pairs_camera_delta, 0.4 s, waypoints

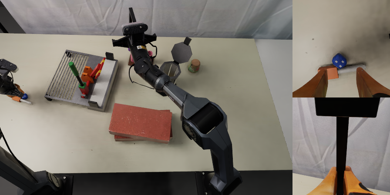R -61 -269 766, -26 -79 55, 96 -19 18, 10. L -545 -27 832, 5 25 97, 89 42 -15, 40. Camera 847, 5 -41 -91

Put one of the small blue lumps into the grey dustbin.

R: position x=+6 y=-14 z=+19 rotation rx=+0.8 ry=+2.0 rz=+1.6 grip=-10 | L: position x=-4 y=+1 z=-4 rotation rx=-0.3 ry=-0.5 rz=-0.2 grip=+1
